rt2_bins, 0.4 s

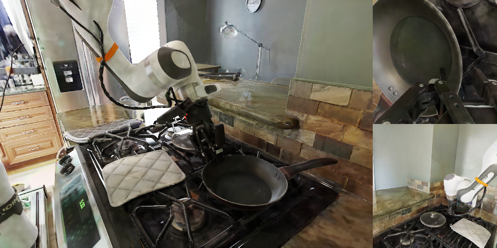R 521 -178 103, 4 -51 -86, -8 85 -51, 40. Camera 185 -569 422, 50 78 -38, 84 -55 -4

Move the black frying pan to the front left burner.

0 128 126 125 128 128 128 255
